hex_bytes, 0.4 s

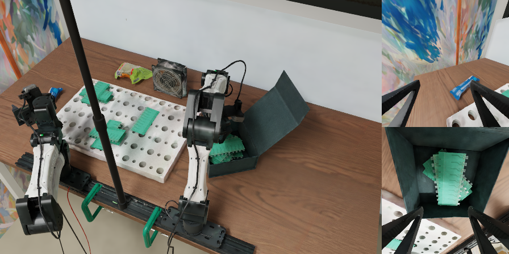R 101 934 806, 10 99 -5, 29 -7 -95, 82. L -574 843 869, -71 6 70, 70 6 71, 91. Camera 1050, 1 75 67, 100 -1 0

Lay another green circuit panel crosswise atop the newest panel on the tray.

82682B8E67FE80E8531C7800800800800800800000
